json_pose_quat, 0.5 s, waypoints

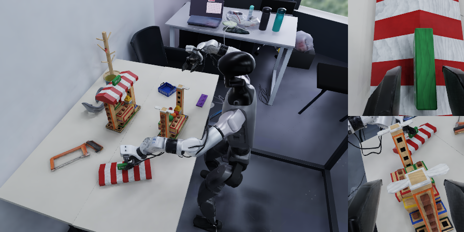R 275 -154 283, 25 93 -28, 89 -33 -30, 49. L 417 341 63, 63 32 -71, 47 -88 2, 32. Camera 13 864 972, 23 -68 -70, -95 -31 0
{"right": {"position": [0.275, -0.154, 0.283], "rotation": [0.435, -0.704, -0.379, -0.414], "gripper": 0.049}, "left": {"position": [0.417, 0.341, 0.063], "rotation": [0.082, -0.896, -0.227, -0.374], "gripper": 0.032}}

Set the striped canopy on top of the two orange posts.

{"right": {"rotation": [0.435, -0.704, -0.380, -0.414], "gripper": 0.050}, "left": {"position": [0.420, 0.344, 0.053], "rotation": [0.087, -0.897, -0.221, -0.372]}}
